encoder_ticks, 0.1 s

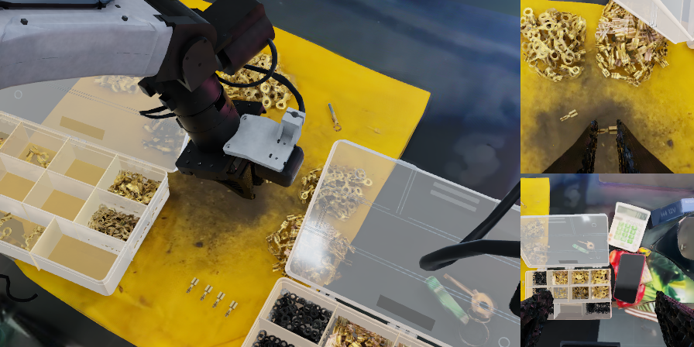R joints -14 78 99 -83 -7 -13, 281 -276 306, 47 1 -88, 1 -100 0, 94. L joints -14 114 80 -47 22 68, 369 71 44, 3 -40 -92, -100 -9 0, 20. Camera 18 -161 739, 45 28 -85, 52 -86 -1
1891,2933,3172,1100,1972,1899,94,1883,3347,2958,1508,2298,2823,20

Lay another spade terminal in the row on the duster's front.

1891,2933,3172,1100,1972,1899,94,1866,3311,2941,1489,2264,2778,16
